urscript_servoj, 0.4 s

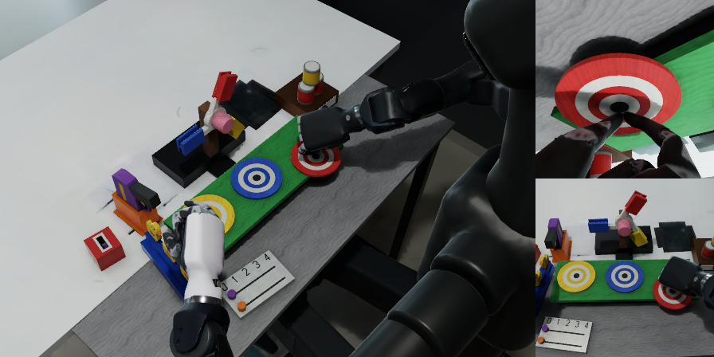R joints -52 -40 60 -17 -56 11 41, 453 -101 62, 40 -20 -90, 50 87 3, 0, tips 12 106 164, 14 128 181, -2 93 119, -22 96 123, -41 100 123. L joints -11 66 -17 -23 90 3 23, 430 284 223, 88 -8 -48, 15 -90 41, 53, tips 31 96 166, 32 169 174, 30 105 106, 50 108 102, 68 113 99. Camera -67 579 1036, 43 -45 -78, -72 -70 0
servoj([-0.9001, -0.6986, 1.0503, -0.2992, -0.9772, 0.1893, 0.7159]) # right
rq_move(255) # right
set_thumb([0.012, 0.106, 0.164]) # right
set_index([0.014, 0.128, 0.181]) # right
set_middle([-0.002, 0.093, 0.119]) # right
set_ring([-0.022, 0.096, 0.123]) # right
set_little([-0.041, 0.100, 0.123]) # right
servoj([-0.1916, 1.1481, -0.2946, -0.3975, 1.5784, 0.0566, 0.3990]) # left
rq_move(115) # left
set_thumb([0.031, 0.096, 0.166]) # left
set_index([0.032, 0.169, 0.174]) # left
set_middle([0.030, 0.105, 0.106]) # left
set_ring([0.050, 0.108, 0.102]) # left
set_little([0.068, 0.113, 0.099]) # left

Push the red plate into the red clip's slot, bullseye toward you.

servoj([-0.9030, -0.6933, 1.0187, -0.3011, -0.9501, 0.1474, 0.7581]) # right
set_thumb([0.012, 0.105, 0.165]) # right
rq_move(105) # left
set_thumb([0.031, 0.097, 0.166]) # left
